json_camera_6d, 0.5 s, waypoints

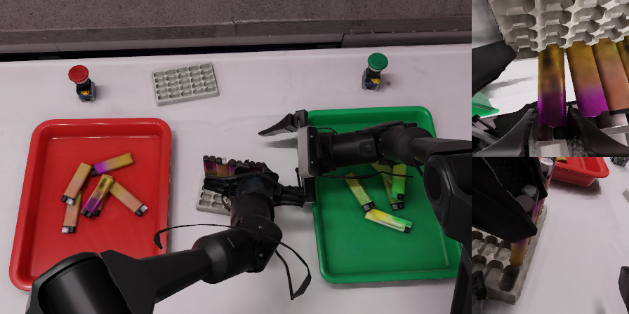R 57 8 925, -88 14 45, -6 -98 20, 100. L 31 22 873, 3 -42 91, -98 -20 -6, 22. Camera 871, 0 -43 -90
{"right": {"position": [0.057, 0.008, 0.925], "rotation": [-0.465, -0.154, -0.872, -0.056, -0.978, 0.202], "gripper": 0.100}, "left": {"position": [0.031, 0.022, 0.873], "rotation": [-0.207, 0.883, 0.421, -0.978, -0.201, -0.058], "gripper": 0.022}}

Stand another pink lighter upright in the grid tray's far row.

{"right": {"position": [0.060, 0.011, 0.929], "rotation": [-0.485, -0.154, -0.861, -0.061, -0.976, 0.209], "gripper": 0.100}, "left": {"position": [0.030, 0.025, 0.876], "rotation": [-0.214, 0.878, 0.429, -0.976, -0.208, -0.063], "gripper": 0.011}}
